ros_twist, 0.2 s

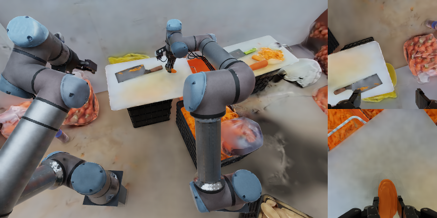R 695 -1 498, 4 3 -100, -93 36 -3, 32. L 381 365 778, 47 1 -89, 1 100 2, 88. Camera -134 13 1310, 54 2 -84, 4 -100 1

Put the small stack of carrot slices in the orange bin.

right_twist: {linear: {x: 0.127, y: -0.248, z: 0.004}, angular: {x: -0.05, y: 0.01, z: 0.77}}
right_gripper: {position: 0.000}
left_twist: {linear: {x: 0.000, y: 0.000, z: 0.000}, angular: {x: 0.00, y: 0.00, z: 0.00}}
left_gripper: {position: 0.088}
